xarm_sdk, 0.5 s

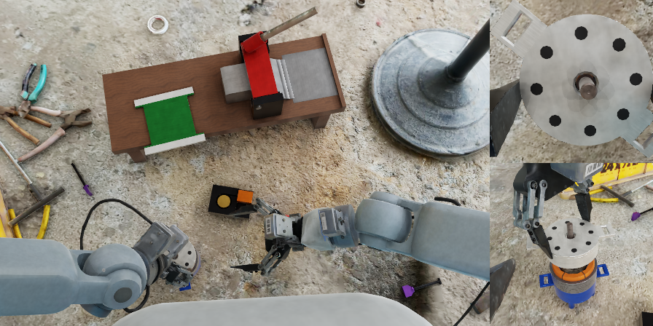R 239 30 249, 0 91 -42, 100 0 0, 101. L 224 150 155, 19 -17 -97, -67 -74 0, 86. Camera 104 7 1197, 29 -2 -96, -5 -100 0
right.set_servo_cartesian([238.8, 29.8, 249.3, -179.4, -65.2, 89.5])
right.set_gripper_position(843)
left.set_servo_cartesian([224.5, 149.6, 154.6, -180.0, -15.1, -42.1])
left.set_gripper_position(719)

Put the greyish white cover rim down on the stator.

right.set_servo_cartesian([239.1, 29.6, 249.2, -179.4, -65.2, 89.6])
right.set_gripper_position(850)
left.set_servo_cartesian([223.0, 149.3, 150.9, -180.1, -15.1, -42.1])
left.set_gripper_position(375)
